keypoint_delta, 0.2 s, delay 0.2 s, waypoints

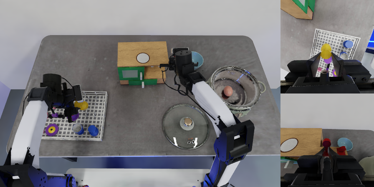R 172 708 546, -4 56 83, 100 1 4, 8. L -275 756 335, 21 93 30, 23 25 -94, 37. Camera 915, 1 89 46, 100 -1 0

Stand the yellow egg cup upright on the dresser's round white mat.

R500503499473499499528500501 L575495535571441571589453500
